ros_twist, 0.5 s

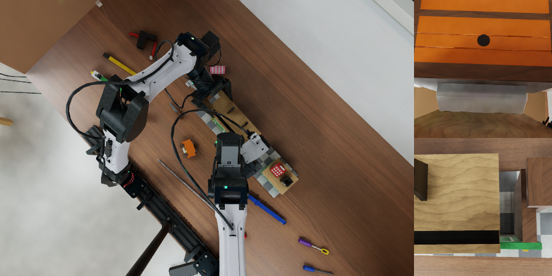R 344 20 157, 53 7 -84, -5 -99 -12, 92. L 393 162 128, -3 -78 -62, 100 -2 -2, 79. Camera 236 56 911, 7 8 -99, 72 -69 -1

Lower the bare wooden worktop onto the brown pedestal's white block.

right_twist: {linear: {x: 0.000, y: 0.001, z: 0.001}, angular: {x: 0.00, y: 0.00, z: 0.00}}
right_gripper: {position: 0.093}
left_twist: {linear: {x: 0.000, y: 0.000, z: 0.000}, angular: {x: 0.00, y: 0.00, z: 0.00}}
left_gripper: {position: 0.039}
